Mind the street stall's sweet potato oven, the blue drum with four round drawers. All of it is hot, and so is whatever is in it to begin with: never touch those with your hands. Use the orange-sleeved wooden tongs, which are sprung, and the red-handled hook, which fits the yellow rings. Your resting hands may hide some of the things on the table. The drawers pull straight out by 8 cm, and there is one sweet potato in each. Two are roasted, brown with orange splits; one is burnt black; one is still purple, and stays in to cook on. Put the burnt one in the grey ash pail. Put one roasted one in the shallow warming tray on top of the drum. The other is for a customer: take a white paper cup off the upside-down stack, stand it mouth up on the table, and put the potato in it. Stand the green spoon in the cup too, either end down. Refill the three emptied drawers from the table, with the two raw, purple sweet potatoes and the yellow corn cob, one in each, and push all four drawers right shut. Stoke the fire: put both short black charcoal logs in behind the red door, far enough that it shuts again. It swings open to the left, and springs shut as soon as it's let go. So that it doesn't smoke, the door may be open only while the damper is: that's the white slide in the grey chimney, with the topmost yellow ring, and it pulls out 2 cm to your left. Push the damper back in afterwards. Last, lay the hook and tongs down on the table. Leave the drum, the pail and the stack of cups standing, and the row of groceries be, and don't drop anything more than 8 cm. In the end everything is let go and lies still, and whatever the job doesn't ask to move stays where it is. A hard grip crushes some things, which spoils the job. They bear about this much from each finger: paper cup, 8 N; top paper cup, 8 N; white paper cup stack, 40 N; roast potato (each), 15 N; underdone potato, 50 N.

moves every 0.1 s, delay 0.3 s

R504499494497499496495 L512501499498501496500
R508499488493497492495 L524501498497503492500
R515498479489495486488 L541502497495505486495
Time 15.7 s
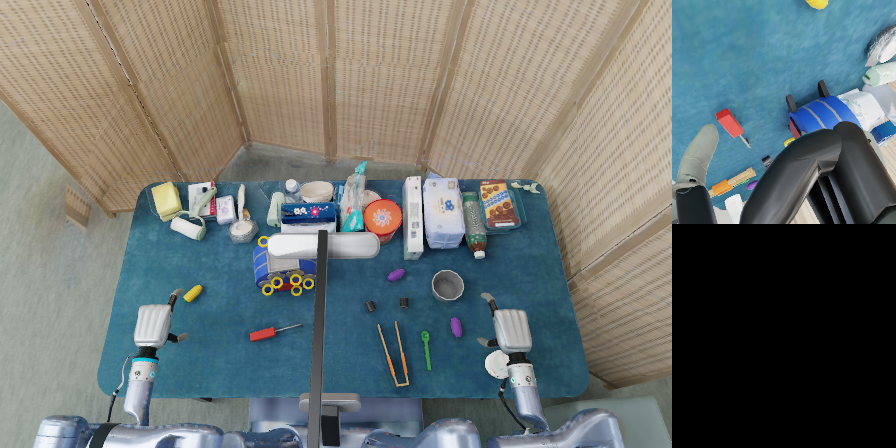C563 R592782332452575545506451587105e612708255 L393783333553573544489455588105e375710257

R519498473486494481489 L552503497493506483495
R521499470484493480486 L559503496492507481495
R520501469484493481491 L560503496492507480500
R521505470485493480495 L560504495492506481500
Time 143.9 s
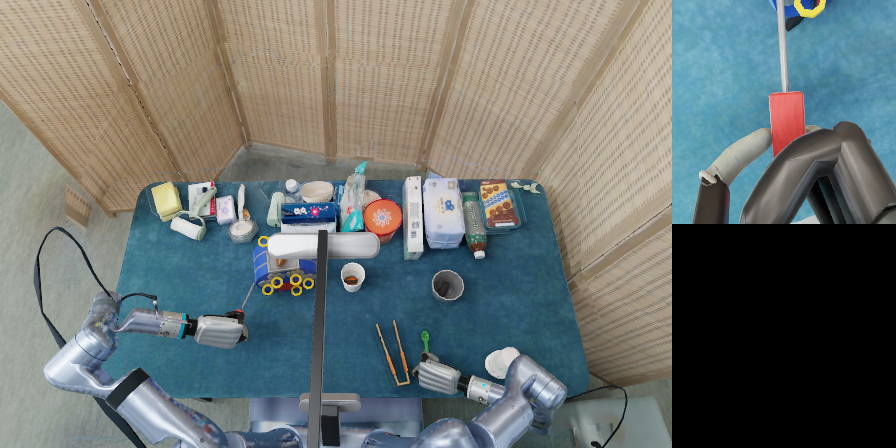C563 R561821309498590543400499497008e598727283 L429782327503593537591513460023e391690291

R500470500 L492552473501500496490
R500483500 L495543479
R500495501 L497534488
L498523495
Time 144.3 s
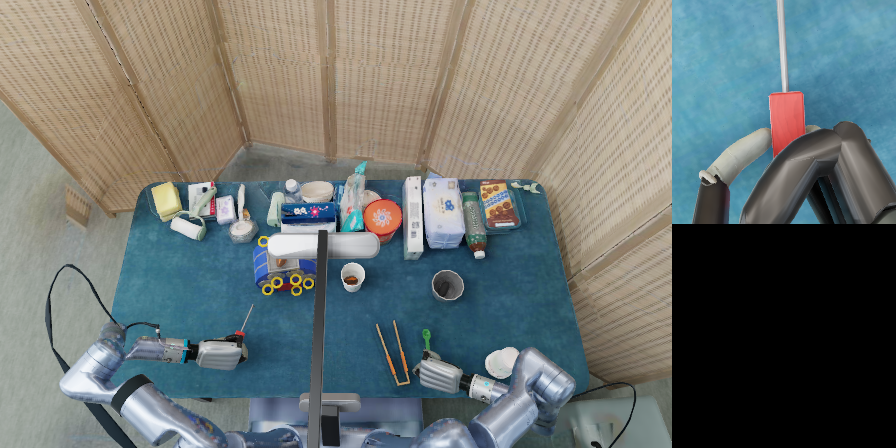C563 R560812309498591542400499497008e600720285 L426804318507592540592510461023e387710289

L499517497
L500508498500500499528
L500503498500500499528
L499501499500500500519
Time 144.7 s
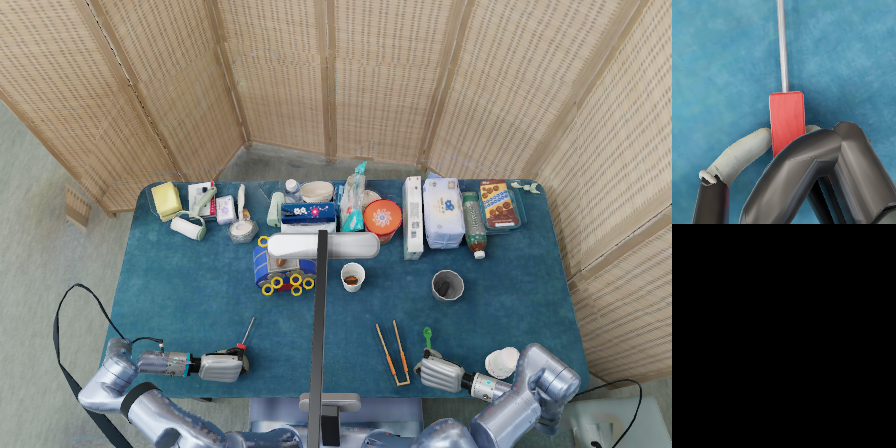C563 R561809309498590543400499497008e600716286 L425816314508591540592509461023e387724285

L499501499500500500505
hold
hold
hold
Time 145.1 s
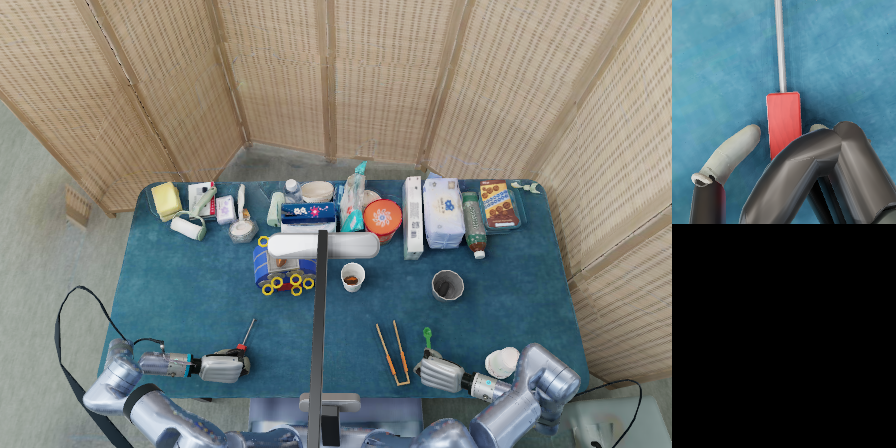C563 R560809309498591542400499497008e600716286 L425817314509591540591508460038e388727285

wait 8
R496497504498503503497 L500489500
R491495508496507506497 L500478500
R485490516494513511497 L494469502
R480487520492516515497 L489467501
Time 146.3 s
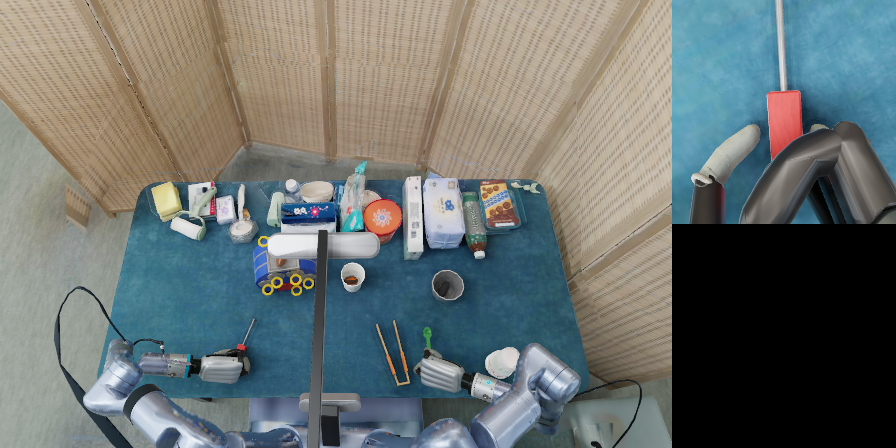C563 R560809309498591541400498499007e600716286 L425816313509591539592508461038e387725285

R478484523492517516497 L482473501
R477484522492518516497 L477480500
R478483522491518516497 L484491500
R479482522491518516497 L493497500
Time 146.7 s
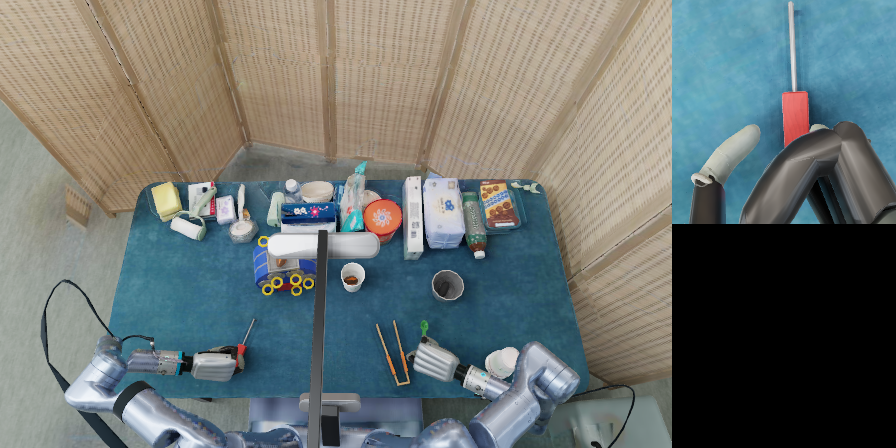C563 R553804316488594532404481521007e599716287 L421804313510591540592508461038e385716285

R480481523492518516497
R479482523491518516497
R480481524491518516497
R480481524491518516497
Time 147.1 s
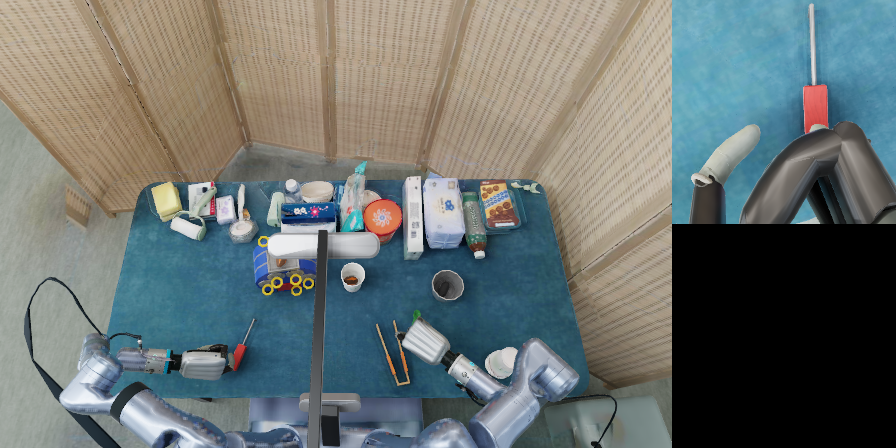C563 R544797325473593524420465548007e599715288 L417802313509591540592508461038e384714284

R480481523491518516497
R480481523491518516497
R479482523491518517497
R479482523491518517497
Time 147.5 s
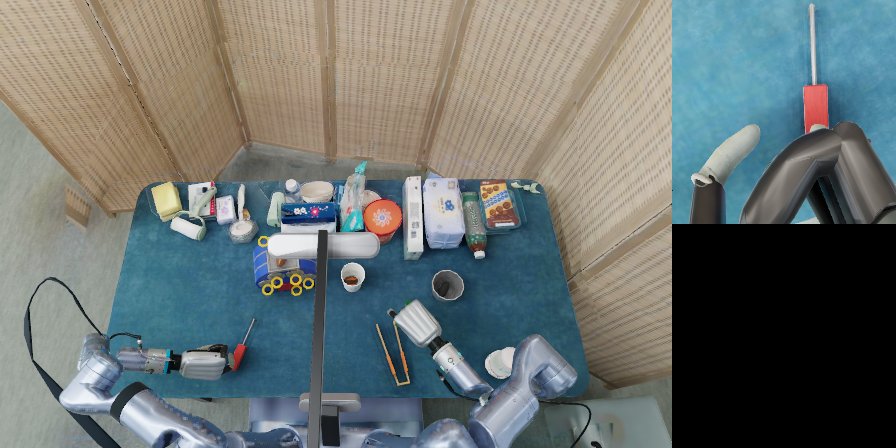C563 R536790334459589521444457571007e598715290 L417802313509591540592508461038e384714284

R480483522491518517497
R480483523491518517497
R481485523490518517497
R481485523490518517497
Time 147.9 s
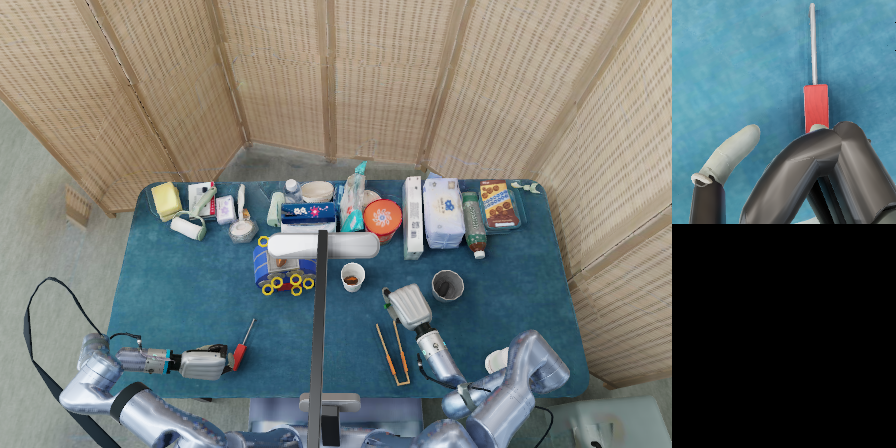C563 R529784342446581522471458586007e595717292 L417802313509591540592508461038e384714284

R481486523491518516497
R481487523491518517497
R481489522491518517497
R482491523491518517497
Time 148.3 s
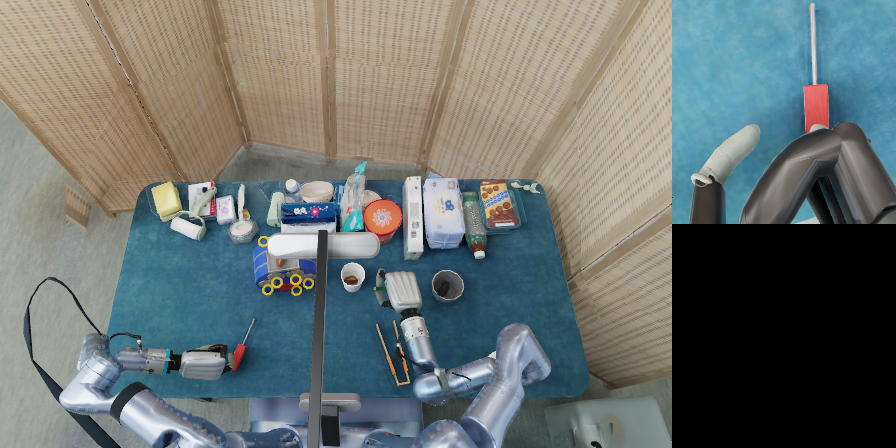C563 R521777353434570528507469595007e588722297 L417802313509591540592508461038e384714284

R482493522490518517497
R483495522490518517497
R486497517492514513497
R489499513494511510497
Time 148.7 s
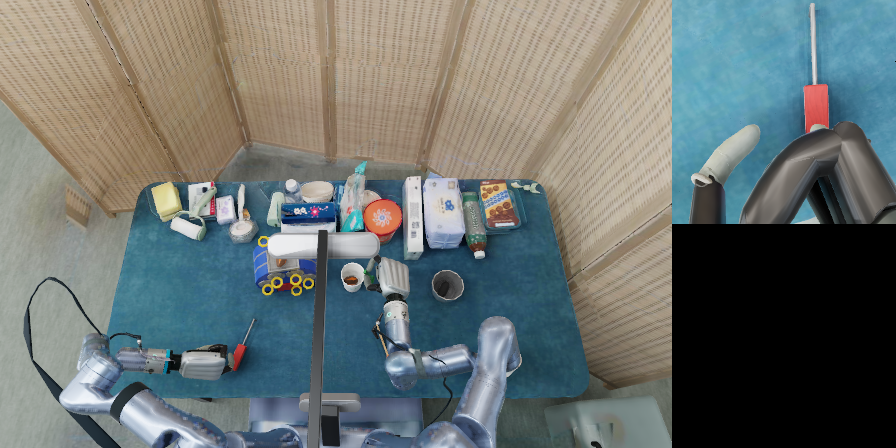C563 R514773362427557537537487592007e578727302 L417802313509591540592508461038e384714284

R495500507497506505497
R498500501
hold
hold
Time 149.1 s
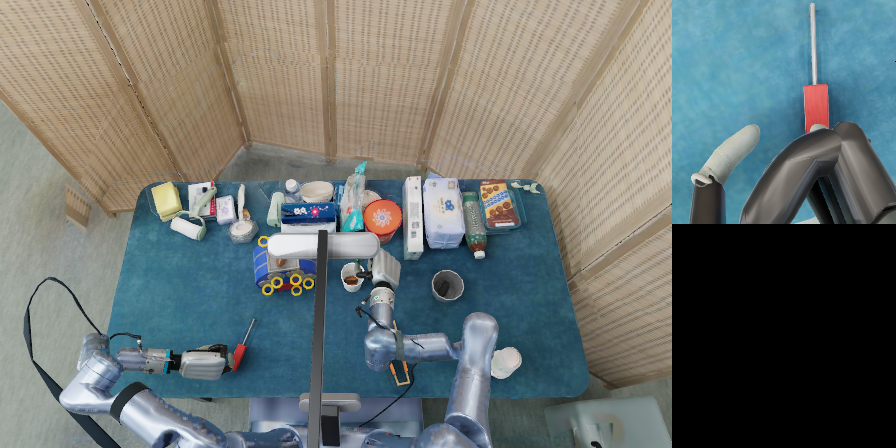C563 R510772368425550544551501586007e571730305 L417802313509591540592508461038e384714284

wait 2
R501511500
R503521501
R503531500
R501533500
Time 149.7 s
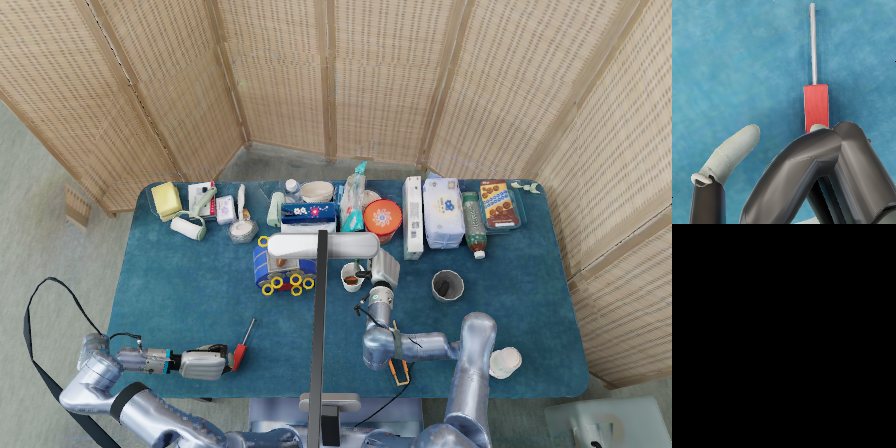C563 R510773368425550544552501586007e570732304 L417802313509591540592508461038e384714284

R500530499
R500525499
R501519499
R500516499
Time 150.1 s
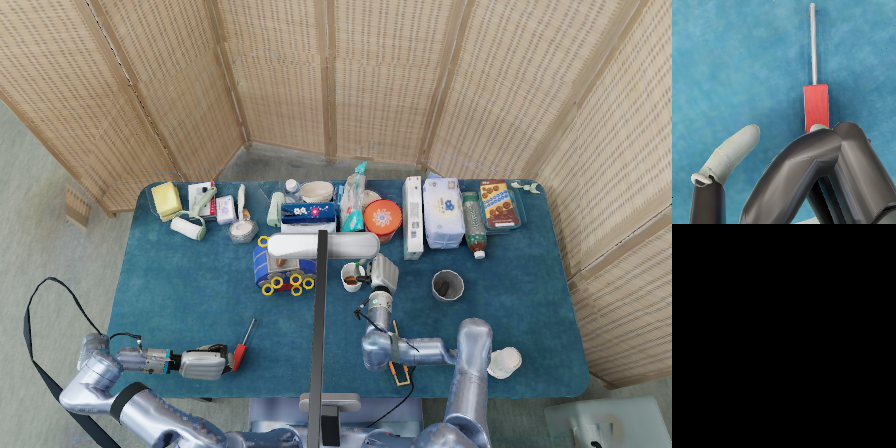C563 R510785368426550544552501586007e570736302 L417802313509591540592508461038e384714284

R501514500
R500515500
R501510499500500500532
R500504499500500500532
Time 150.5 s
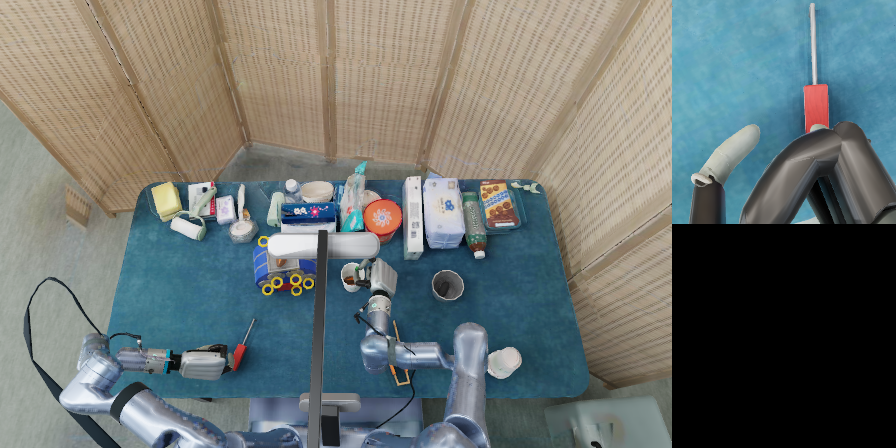C563 R510792368426550544552501586007e569739300 L417802313509591540592508461038e384714284

R501500500500500500520
R500500500500500500506
hold
hold
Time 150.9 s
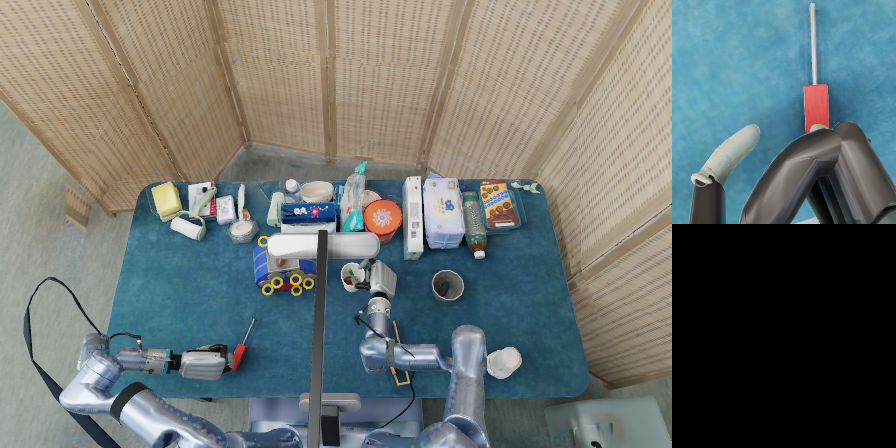C563 R510794368426550544552501586027e569740300 L417802313509591540592508461038e384714284

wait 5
R501490500
R501479500
R506469502
R511467501
R519473502
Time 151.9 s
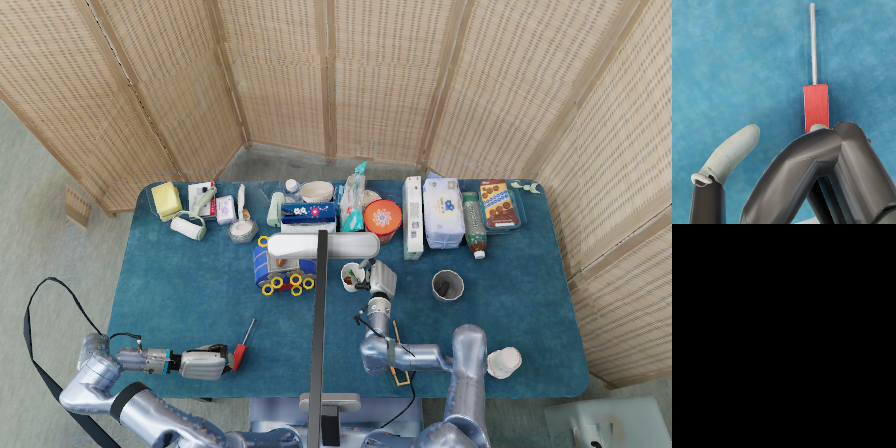C563 R511791367426551544552501586027e570739300 L417802313509591540592508461038e384714284

R523481501
R516491501
R505497500
hold
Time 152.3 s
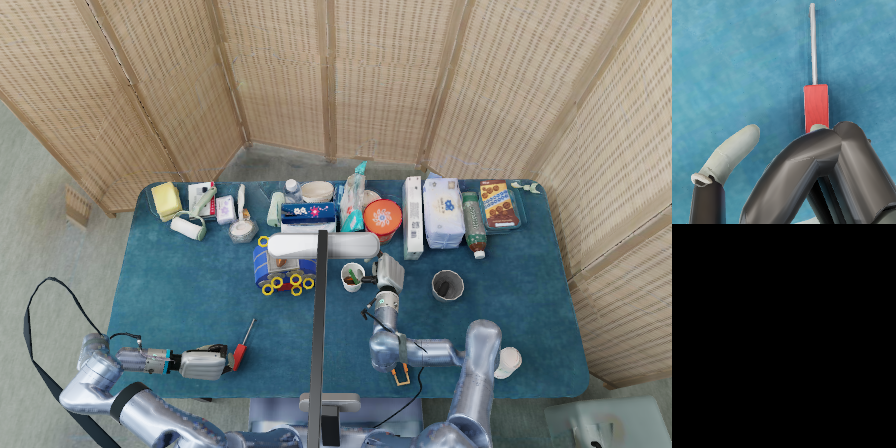C563 R515781368426550544552501586027e574734301 L417802313509591540592508461038e384714284

hold
hold
hold
hold
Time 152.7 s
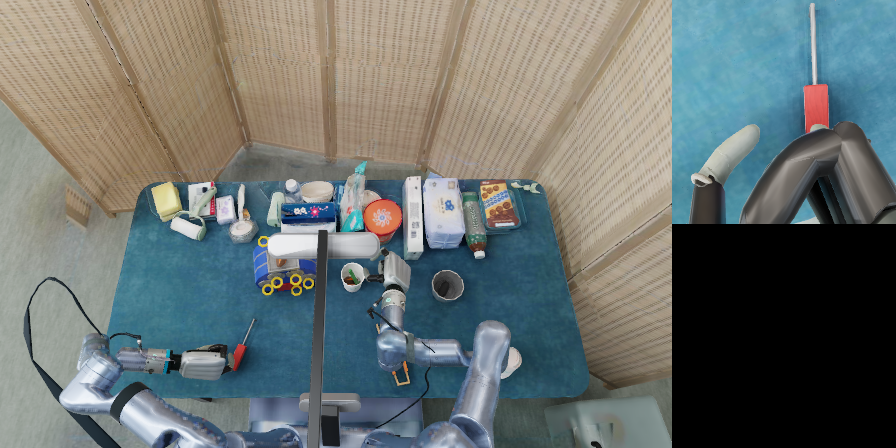C563 R518779368426550544552501586027e577732300 L417802313509591540592508461038e384714284

hold
hold
hold
hold
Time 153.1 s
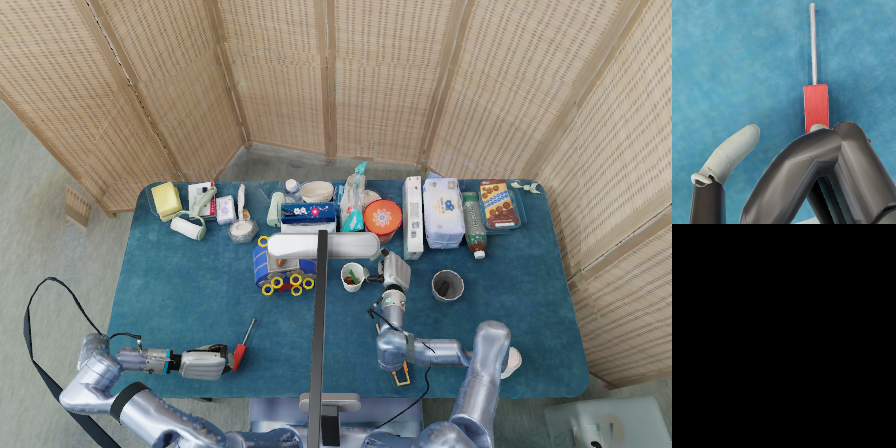C563 R518779368426550544552501586027e577732300 L417802313509591540592508461038e384714284

hold
hold
hold
hold
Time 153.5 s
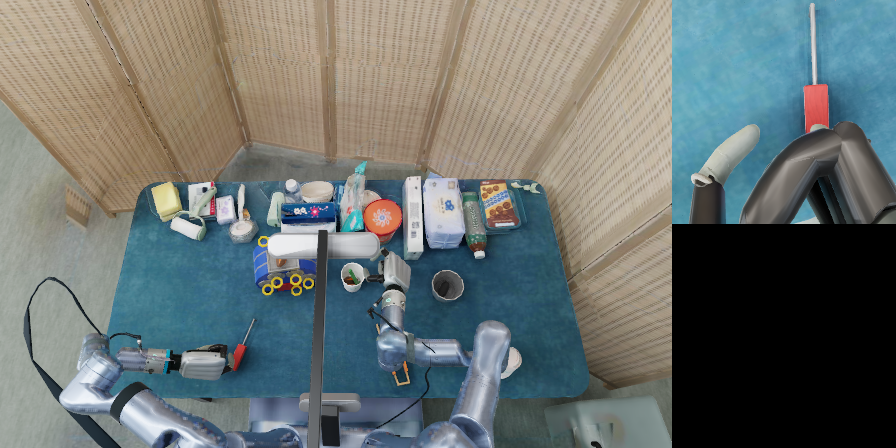C563 R518779368426550544552501586027e577732300 L417802313509591540592508461039e384714284

done
